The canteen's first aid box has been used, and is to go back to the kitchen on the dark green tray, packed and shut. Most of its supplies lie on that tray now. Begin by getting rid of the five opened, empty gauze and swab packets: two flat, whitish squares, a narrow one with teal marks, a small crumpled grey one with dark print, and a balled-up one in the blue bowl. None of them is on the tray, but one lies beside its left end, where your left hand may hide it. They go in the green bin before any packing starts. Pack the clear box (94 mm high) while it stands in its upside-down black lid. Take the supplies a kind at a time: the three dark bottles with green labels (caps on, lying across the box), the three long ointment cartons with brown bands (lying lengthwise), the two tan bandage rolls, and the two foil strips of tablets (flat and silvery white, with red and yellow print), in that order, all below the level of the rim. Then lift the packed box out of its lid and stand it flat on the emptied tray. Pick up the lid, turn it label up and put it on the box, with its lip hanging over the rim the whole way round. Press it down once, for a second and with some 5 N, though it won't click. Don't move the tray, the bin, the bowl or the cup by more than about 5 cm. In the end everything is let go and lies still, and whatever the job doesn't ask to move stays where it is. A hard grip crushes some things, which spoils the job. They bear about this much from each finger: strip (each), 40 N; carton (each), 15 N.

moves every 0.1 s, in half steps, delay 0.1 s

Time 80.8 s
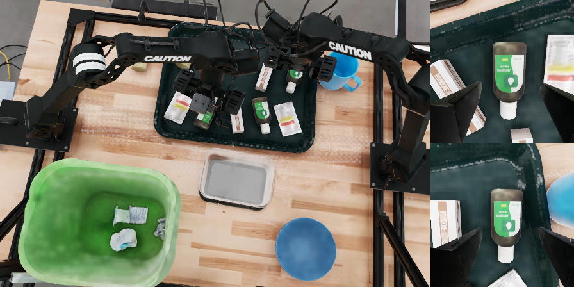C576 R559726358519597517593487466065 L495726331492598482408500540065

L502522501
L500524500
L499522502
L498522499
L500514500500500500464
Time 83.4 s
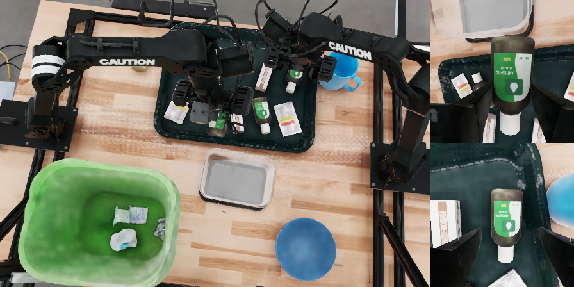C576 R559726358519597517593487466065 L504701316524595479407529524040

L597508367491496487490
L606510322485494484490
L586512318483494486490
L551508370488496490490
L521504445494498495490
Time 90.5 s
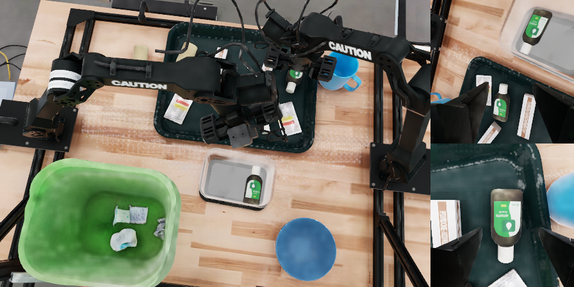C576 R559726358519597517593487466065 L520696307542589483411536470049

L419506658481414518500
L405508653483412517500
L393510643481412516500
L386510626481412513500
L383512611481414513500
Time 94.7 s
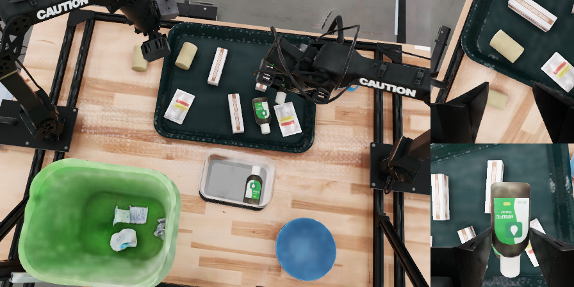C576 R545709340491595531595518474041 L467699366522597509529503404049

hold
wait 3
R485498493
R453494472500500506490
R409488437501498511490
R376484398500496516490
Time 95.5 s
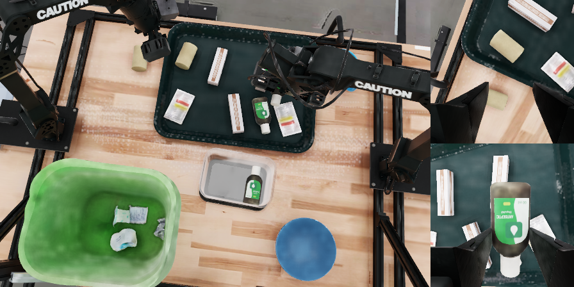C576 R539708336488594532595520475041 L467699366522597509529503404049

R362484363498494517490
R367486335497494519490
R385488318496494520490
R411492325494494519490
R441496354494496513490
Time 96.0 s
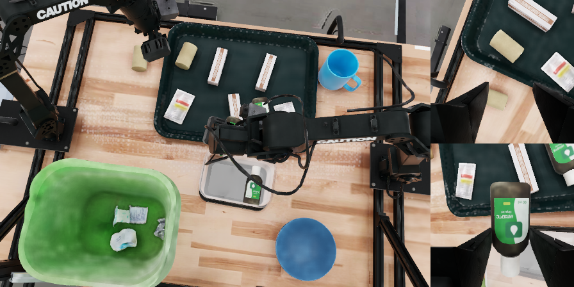C576 R508705298473592528592534479041 L467699366522597509529503404049

R469498407496498507490
R489502464
R497500495
hold
hold
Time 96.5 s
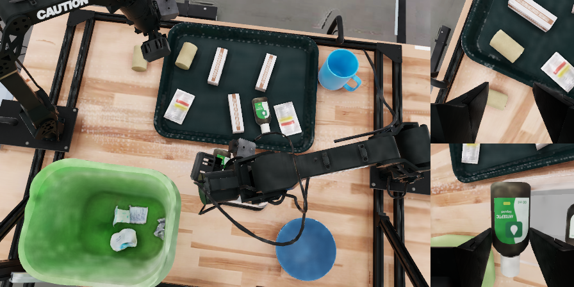C576 R502705282468591526590538479041 L467699366522597509529503404049

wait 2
R502510501
R503518500
R502524501
R500524500
R500526500
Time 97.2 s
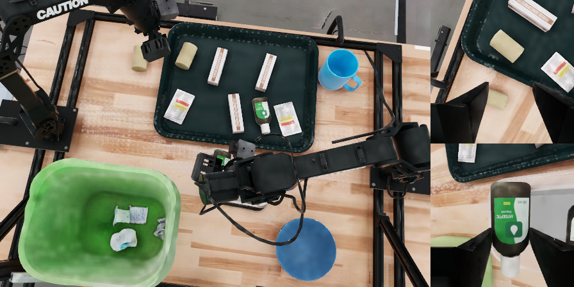C576 R503708282468591526590538479041 L467699366522597509529503404049

R500526500
R500526500
R499526502
R500526503
R502526501
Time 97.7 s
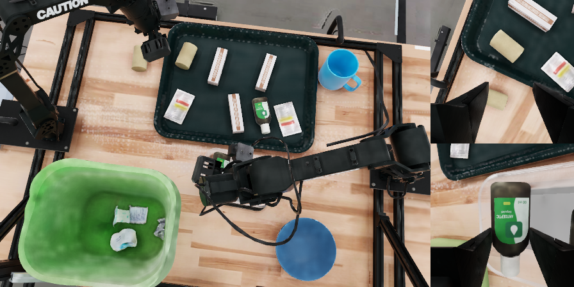C576 R502714282468591526590538479041 L467699366522597509529503404049

R500526500
R498524499
R499526502
R500526503
R500526500
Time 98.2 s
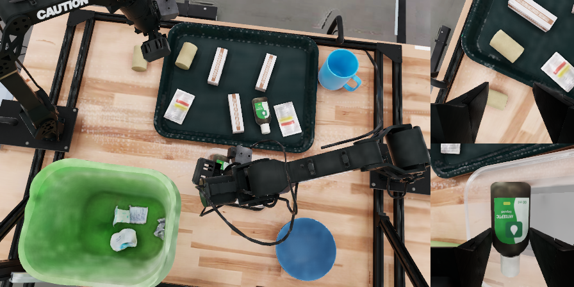C576 R502720282468591526590538480041 L467699366522597509529503404049

R500526500
R500526500
R500526500
R499526502
R499524502
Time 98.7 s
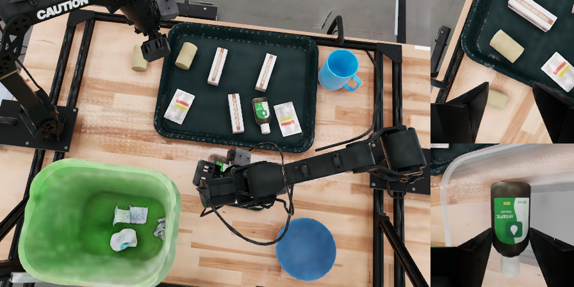C576 R502727282468591526590538480041 L467699366522597509529503404049

R499526502
R500526500
R502518501498502499514
R503506500498500499508
R502502501499500502505
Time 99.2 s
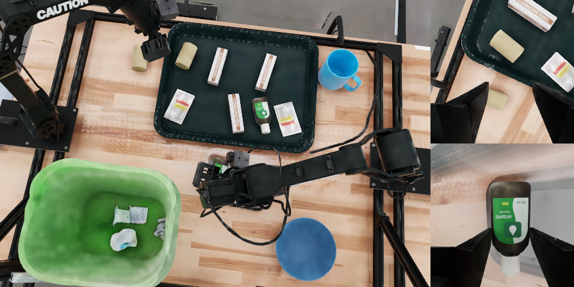C576 R502731282468591526590538479046 L467699366522597509529503404049

hold
hold
hold
hold
R500468500
R502432501
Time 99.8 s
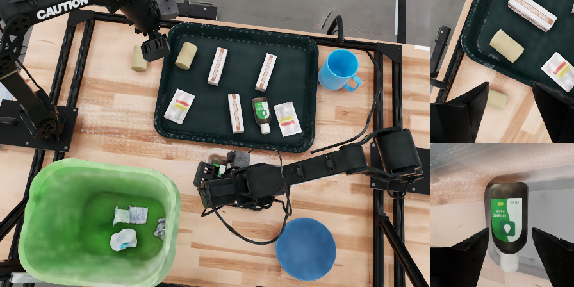C576 R502731282467591526590538479049 L467699366522597509529503404049

R502404501
R504398501
R512400513500498494500
R520406525499494489500
R535422549499486480500
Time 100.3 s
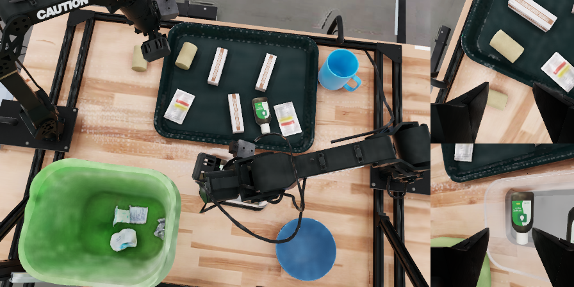C576 R503708284469592525591536480049 L467699366522597509529503404049

R547436565498480475500
R555442571496478470517
R555442571496480470517
R533464542499486483511
R509490513500496494500
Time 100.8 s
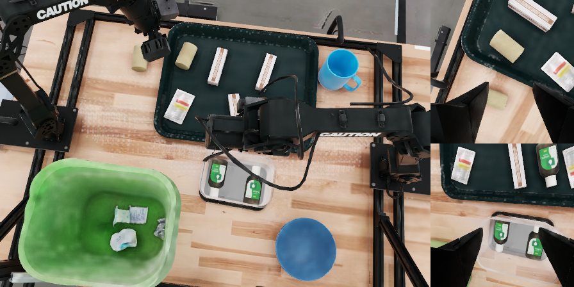C576 R515692299486597520599516495064 L467699366522597509529503404049

R498504496
hold
hold
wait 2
R501510508498498499500
R506530529497494495500
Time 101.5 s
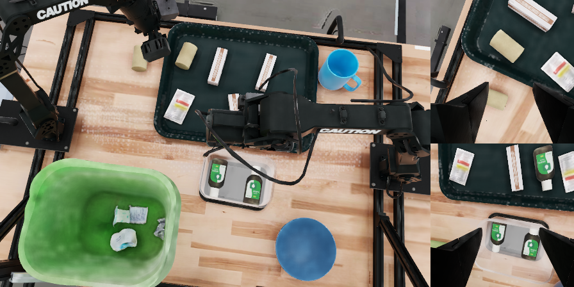C576 R515691300487597519599514495065 L467699366522597509529503404049

R515558553494490489500
R527580573492486485500
R540598582489482482500
R551602581486480485500
R561600576484482488500
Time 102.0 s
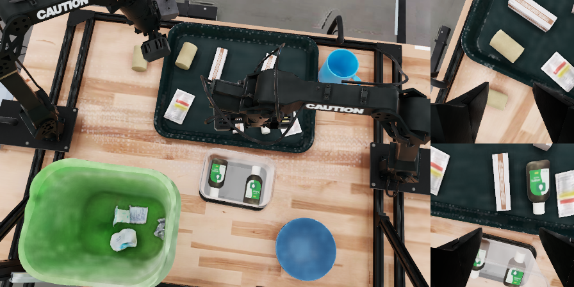C576 R522709315496599511600503505065 L467699366522597509529503404049

R561586561485484493500
R553566543488488495500
R534540522493492496500
R515516507
hold
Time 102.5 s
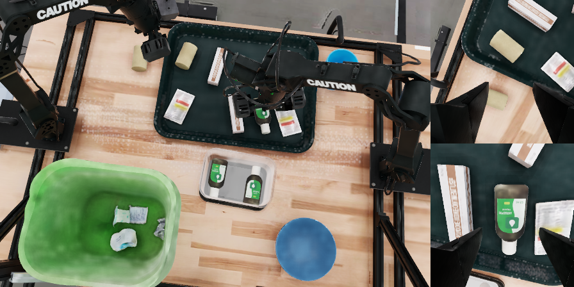C576 R534726327501600501599499516065 L467699366522597509529503404049

hold
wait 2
R500508500
R497516500500502500500
R498522499
R500522500
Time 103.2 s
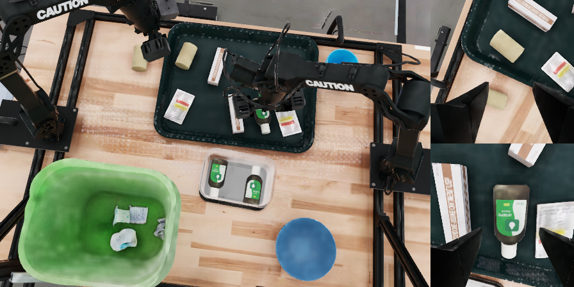C576 R534728327501600501599499515065 L467699366522597509529503404049

R500522500
R500520500
R500520500
R498520499
R500514500500502500465
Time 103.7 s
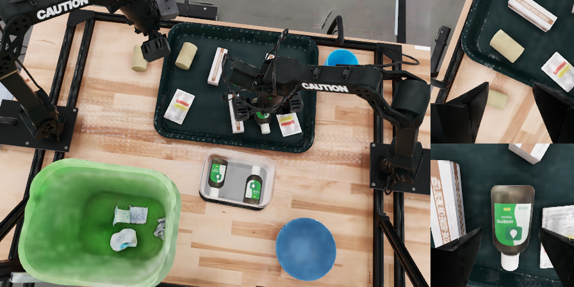C576 R534733327501600500599499515065 L467699366522597509529503404049

R500504500500502500465
R500500500500500500476
R500500500500500500491
R500500500500500500491
R499500502500500500491
R501470498
R500438497
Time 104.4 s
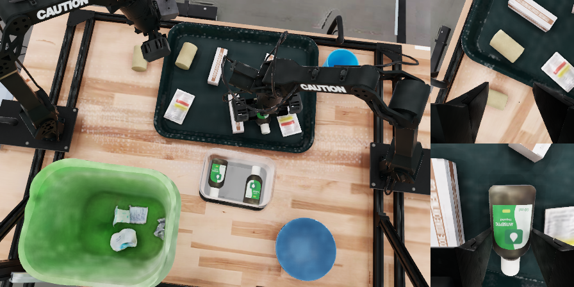C576 R534734327501600500599499514040 L467699366522597509529503404049

R494416482500512500490
R489414467500522500490
R481416455500530503490
R479418450500534503490
R479418448499534502490
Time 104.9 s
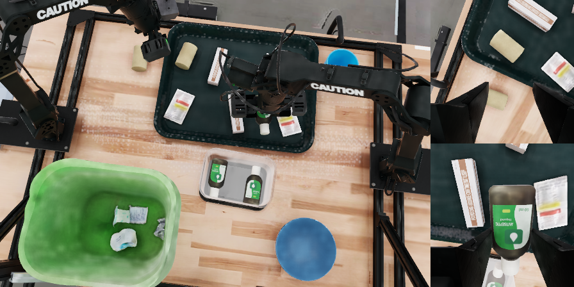C576 R531714320501600500600499499040 L467699366522597509529503404049

R479418448500534500490
R488448468500520500490
R496482489500508500490
hold
hold
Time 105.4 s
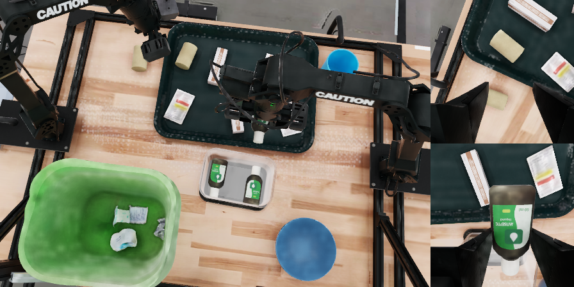C576 R528702312501600500598499481040 L467699366522597509529503404049

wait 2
R489502485
R463510442
R438520388
R433526355499502502490
R447526356
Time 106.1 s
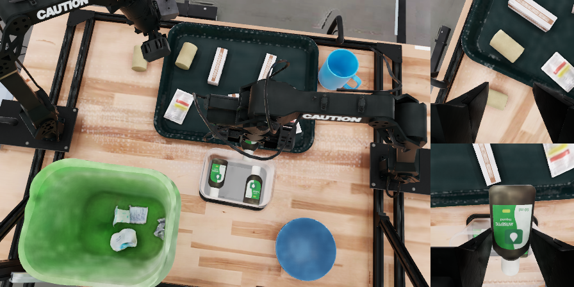C576 R520705297501600500598499481040 L467699366522597509529503404049

R470518397
R488508455
R497500492
hold
hold
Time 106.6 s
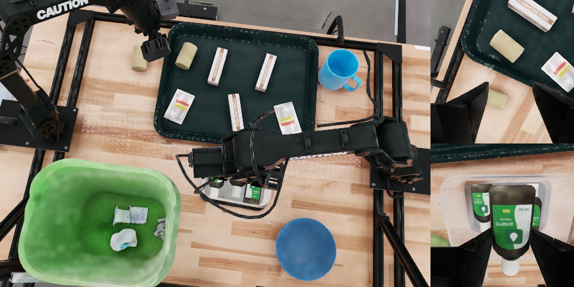C576 R514708280501600500598499480040 L467699366522597509529503404049

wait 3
R500510500
R499518502
R499522502
R500522500
R500522500
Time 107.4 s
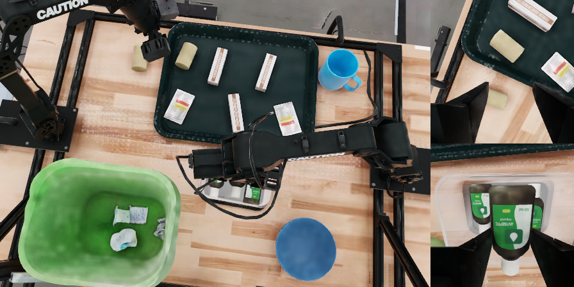C576 R514711280501600500598499480040 L467699366522597509529503404049

R500524500
R499522502
R500522500
R500522500
R500522500
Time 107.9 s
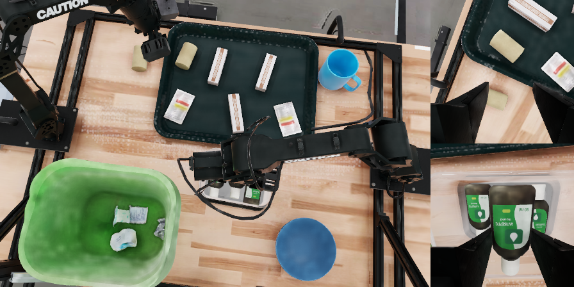C576 R514716280501600500598499480040 L467699366522597509529503404049

R500524500
R500524500
R500524500
R498522499
R498522499
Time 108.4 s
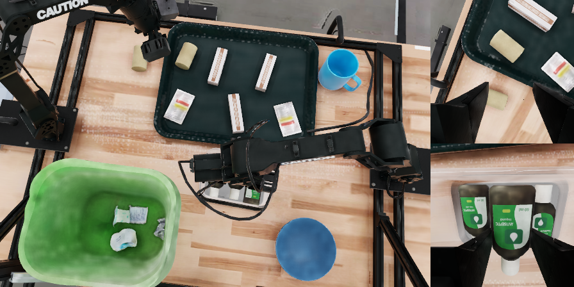C576 R514722280501600500598499480040 L467699366522597509529503404049

R500522500
R502522501
R500524500
R500522500
R500524500
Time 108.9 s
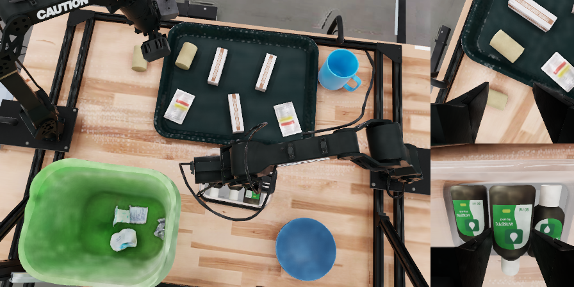C576 R514728280501600500598499480040 L467699366522597509529503404049

R500516500500500500514
R500506500500500500509
R500500500500500500506
hold
hold
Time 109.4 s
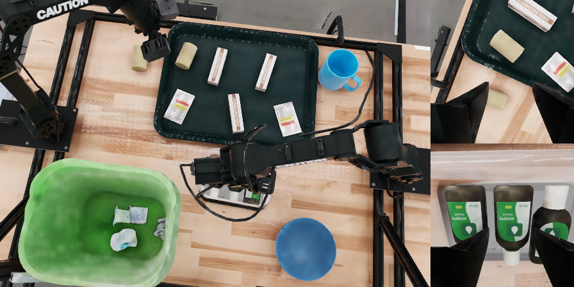C576 R514730280501600500598499480049 L467699366522597509529503404049

hold
R502462501
R504422501
R505392507
R506388511500502500500
R516404543497518500500
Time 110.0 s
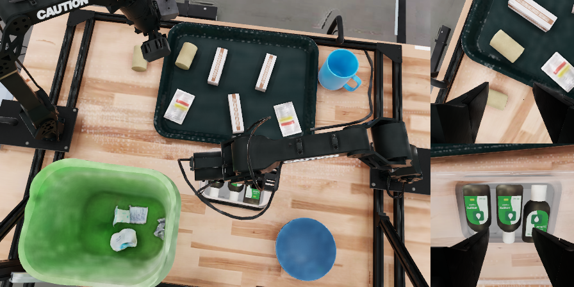C576 R514715281501600500598499480049 L467699366522597509529503404048

R524420573496534502500
R515456556499526502500
R505486515500508500500
R501500496
hold
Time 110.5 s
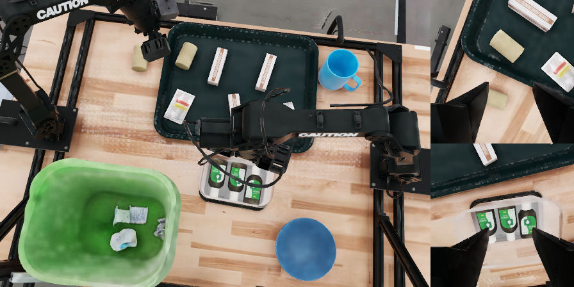C576 R517702291500600499594499465049 L467699366522597509529503404048

hold
hold
hold
R498504511
R495512543
R496526584
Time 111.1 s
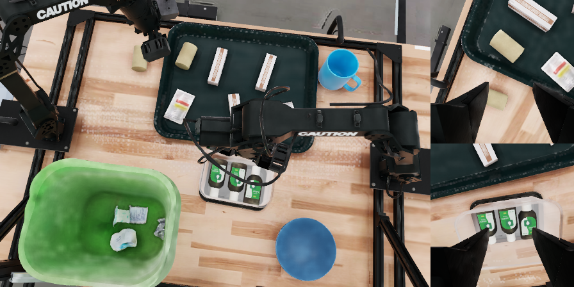C576 R517702293500600499594499465049 L467699366522597509529503404048

R502538623
R512546651
R528552670
R547554675501500498500
R562552670
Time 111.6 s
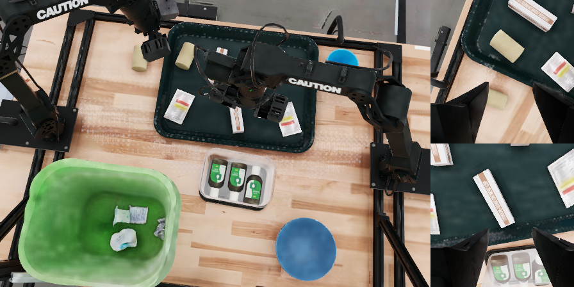C576 R521713327500600499594499465049 L467699366522597509529503404048

R572550652
R573544627
R562534593
R539520555
R516508522
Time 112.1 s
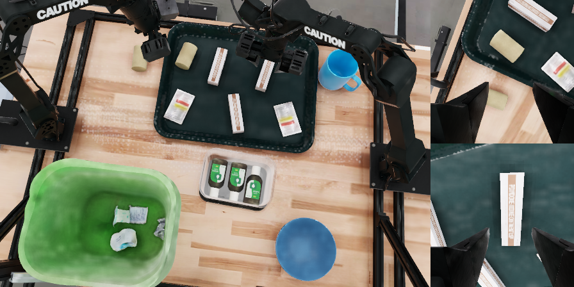C576 R537723359500600499594499465049 L467699366522597509529503404048

hold
hold
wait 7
R498508499
R496518499
R497520497
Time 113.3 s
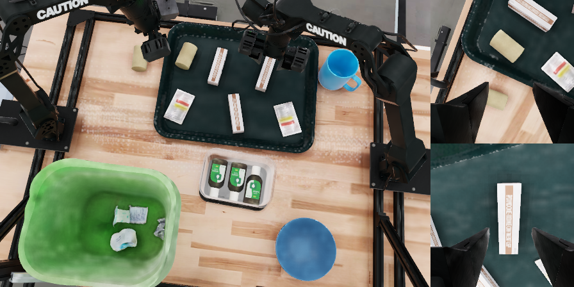C576 R538725361500600499594499465049 L467699366522597509529503404048

R497520497
R498522499501498498500
R498522499
R500522500
R500522500
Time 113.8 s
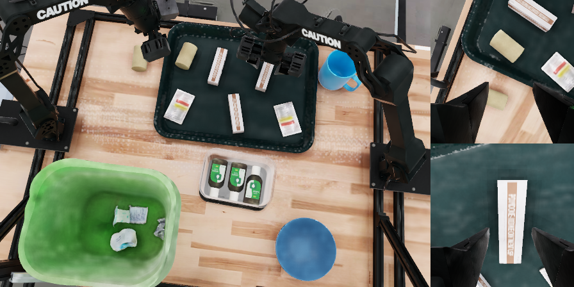C576 R538730360501600499594499466049 L467699366522597509529503404048

R499512502502500501495
R500504500500500500495
R500500500500500500494
R500498500500500500494
R500498500500500500494
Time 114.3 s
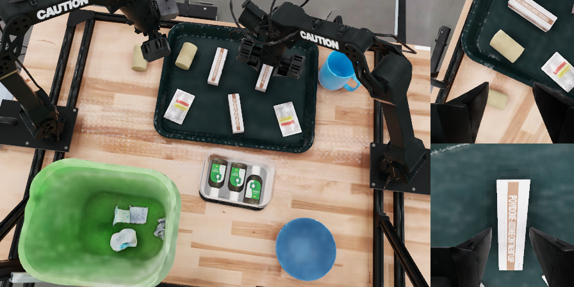C576 R538732360501600499594499466042 L467699366522597509529503404048

R499498502500500500494
R499500502500500500494
R500500500500500500494
R500500500500500500494
R500500500500500500494
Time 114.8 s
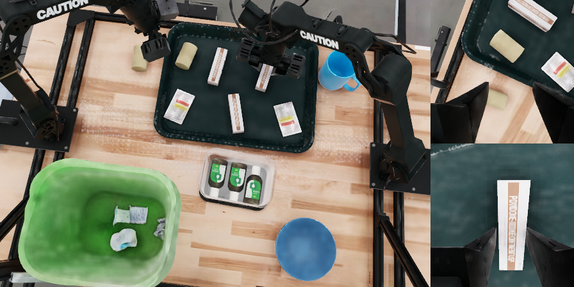C576 R538732360501600499594499466032 L467699366522597509529503404048

R500500500500500500495
hold
hold
R501466498500500500507
R501434496
R493416481503488500500
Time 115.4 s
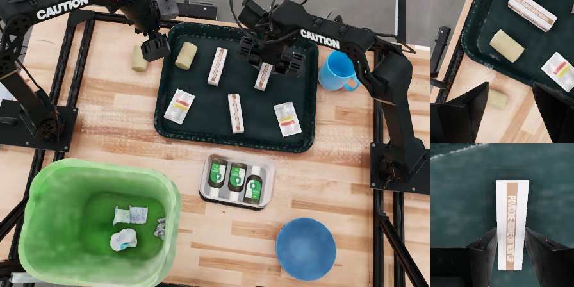C576 R538729360500600499594499466030 L467699366522597509529503404048

R488416465504478498500
R484418452503468497500
R484420449503466497500
R483422446504466495500
R482422447504466495500
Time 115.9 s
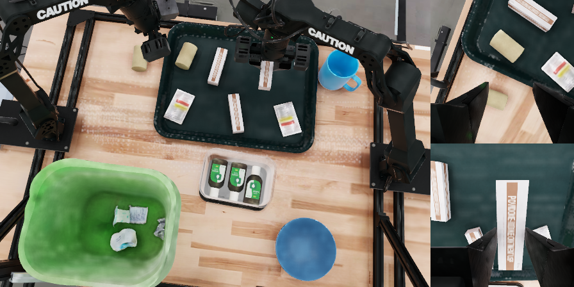C576 R534708350503600501599498487030 L467699366522597509529503404048

R491452468503480497500
R498484490500494500500
hold
hold
hold
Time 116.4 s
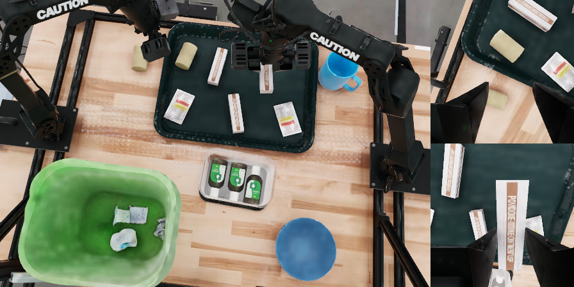C576 R532700345503600503600497499030 L467699366522597509529503404048

hold
R494502492501494498500
R478502470504476498500
R460506442507454495500
R447508415507432492500
R441512394508418491500
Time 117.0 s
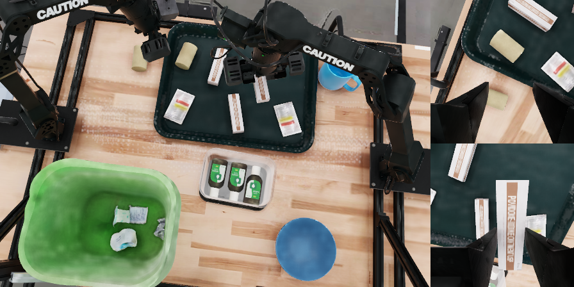C576 R527701337505600506598494521030 L467699366521597509529503404048

R441512378511410491500
R446512366512406489500
R455512366513408488500
R465508369512414489500
R477506385511424491500
